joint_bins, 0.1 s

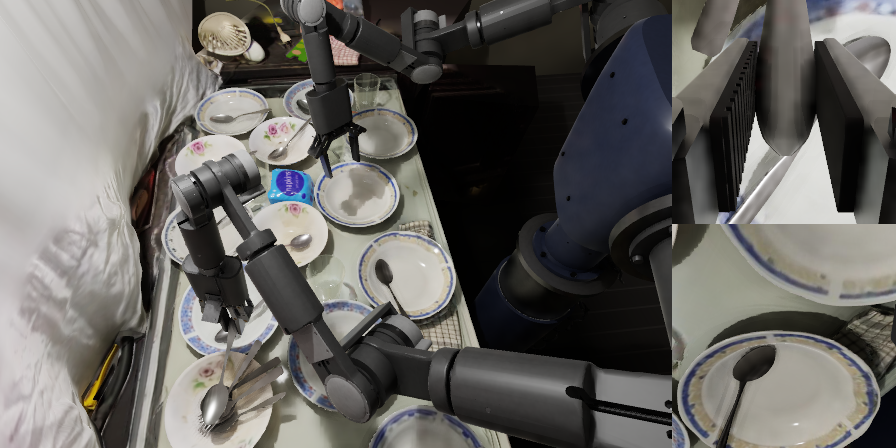R joints -29 92 66 -66 42 129 76, 481 -109 192, -22 17 -96, -62 -79 1, 72. L joints -143 -97 124 -69 -18 121 -129, 599 282 137, -1 13 -99, 100 5 0, 19. Camera 344 493 850, 14 -56 -82, -97 -24 0

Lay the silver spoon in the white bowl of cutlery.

128 128 128 128 128 128 128 255 127 131 131 129 123 126 123 0
